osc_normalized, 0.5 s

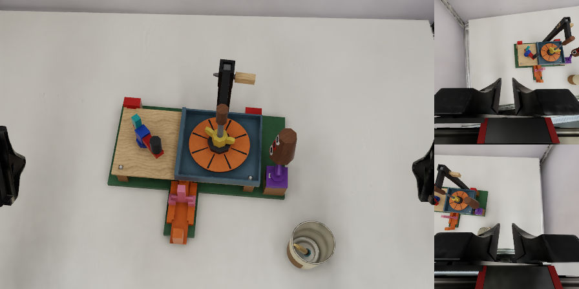R 238 -305 301, 82 0 -57, 0 -100 0, 31. L 237 277 310, 84 -9 -54, -11 -99 0, 27. Camera -12 22 863, 44 -4 -90, -1 -100 4

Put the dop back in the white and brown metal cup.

[0.000, 0.000, 0.000, -0.005, -0.001, 0.003, 0.29, 0.002, 0.002, -0.002, 0.007, -0.008, -0.004, 0.40]
